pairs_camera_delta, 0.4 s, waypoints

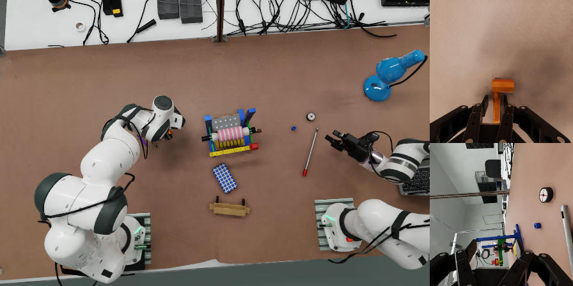R 526 -39 1063, -82 -55 16, 2 25 97, 77. L -272 -49 1202, -21 29 94, 61 79 -11, 33. Camera 1203, 0 -14 -99

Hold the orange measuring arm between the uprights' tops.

R: position x=+0 y=+0 z=+1 rotation rx=+0.1 ry=-0.3 rz=+0.0 grip=-1 | L: position x=+3 y=+0 z=+0 rotation rx=-0.1 ry=+0.3 rz=+0.1 grip=+1
